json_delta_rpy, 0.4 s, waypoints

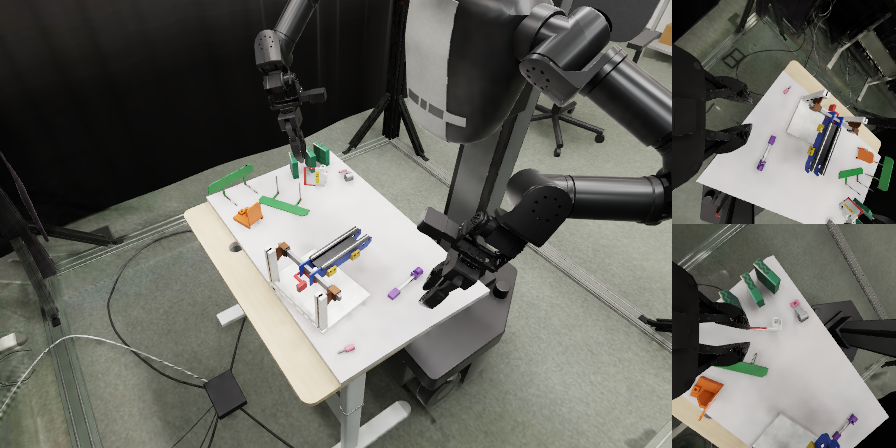R 224 -393 118, -10 26 -96, 65 75 14, 25. L 299 270 174, 25 -35 -90, -82 -58 -1, 38. Camera 788 645 964, -40 -59 -70, -83 56 0

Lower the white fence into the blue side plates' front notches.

{"right": {"position": {"x": -9.4, "y": -13.7, "z": -18.6}, "rotation": {"roll": -0.1, "pitch": 1.3, "yaw": -1.3}}, "left": {"position": {"x": 0.2, "y": 0.1, "z": 0.0}, "rotation": {"roll": -0.1, "pitch": 0.1, "yaw": 0.1}, "grip": 0.42}}
